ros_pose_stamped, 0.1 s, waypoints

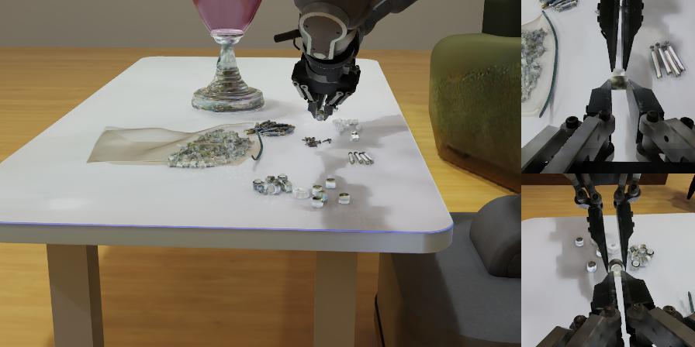R 270 132 94, 16 89 -43, 98 -10 16, 7. L 273 155 91, 4 -73 -68, -98 10 -16, 14. Camera 286 1347 365, 6 -95 -30, -100 -7 0
right_pose: {position: {x: 0.2699, y: 0.1318, z: 0.0938}, orientation: {x: -0.599, y: -0.597, z: -0.437, w: 0.305}}
right_gripper: {position: 0.0075}
left_pose: {position: {x: 0.2728, y: 0.1546, z: 0.0911}, orientation: {x: 0.593, y: -0.701, z: 0.316, w: 0.240}}
left_gripper: {position: 0.0140}

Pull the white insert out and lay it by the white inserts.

right_pose: {position: {x: 0.2678, y: 0.1205, z: 0.1010}, orientation: {x: -0.599, y: -0.595, z: -0.439, w: 0.307}}
right_gripper: {position: 0.0000}
left_pose: {position: {x: 0.2732, y: 0.1553, z: 0.0906}, orientation: {x: 0.596, y: -0.700, z: 0.315, w: 0.238}}
left_gripper: {position: 0.0000}
